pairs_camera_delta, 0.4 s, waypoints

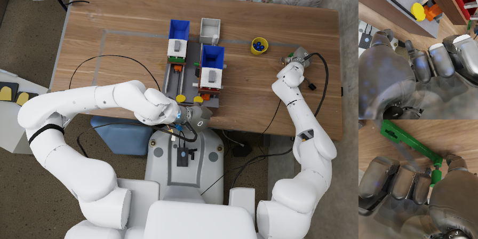R 552 -310 1106, 2 -1 100, -93 37 2, 37, tips -64 -137 237, -61 -186 238, -29 -143 139, -8 -144 134, 11 -149 126. L 43 -17 839, -8 -40 91, 98 14 14, 28, tips -64 148 220, -63 185 221, -33 153 124, -12 156 120, 8 161 112. Camera 1037, 0 -20 -98

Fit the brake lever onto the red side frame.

R: position x=-1 y=-1 z=+2 rotation rx=+0.0 ry=+0.0 rz=-0.1 grip=-4 index index_x=+0 index_y=+0 index_z=+0 little little_x=+0 little_y=+0 little_z=+0 | L: position x=+0 y=+0 z=+0 rotation rx=-0.1 ry=+0.0 rz=+0.0 grip=+2 thumb thumb_x=+0 thumb_y=+1 thumb_z=+0 index index_x=+0 index_y=+0 index_z=+0 ring ring_x=+0 ring_y=+0 ring_z=+0
